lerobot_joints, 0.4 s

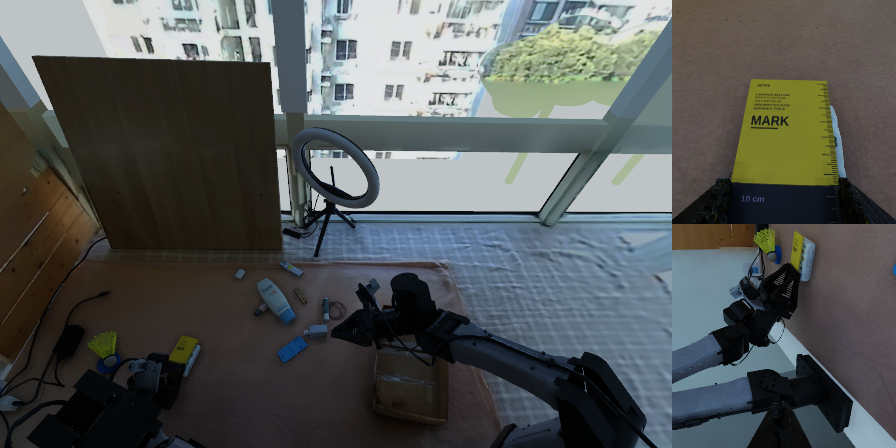R joints 39 86 51 4 -47 67, 232 38 206, 0 94 -35, -1 -35 -94, 2. L joints 65 92 19 5 61 65, 225 444 35, 87 -20 -45, -23 -97 0, 49. Camera -89 73 902, 68 -4 -73, -3 -100 3
{"right_j1.pos": 39.4, "right_j2.pos": 86.0, "right_j3.pos": 50.9, "right_j4.pos": 4.4, "right_j5.pos": -46.8, "right_j6.pos": 67.5, "right_grip.pos": 2, "left_j1.pos": 65.5, "left_j2.pos": 91.7, "left_j3.pos": 19.0, "left_j4.pos": 4.8, "left_j5.pos": 60.5, "left_j6.pos": 65.2, "left_grip.pos": 52}

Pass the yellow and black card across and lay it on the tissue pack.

{"right_j1.pos": 39.4, "right_j2.pos": 86.2, "right_j3.pos": 50.9, "right_j4.pos": 4.6, "right_j5.pos": -46.9, "right_j6.pos": 67.2, "right_grip.pos": 2, "left_j1.pos": 65.6, "left_j2.pos": 91.9, "left_j3.pos": 19.0, "left_j4.pos": 4.0, "left_j5.pos": 61.6, "left_j6.pos": 65.5, "left_grip.pos": 47}
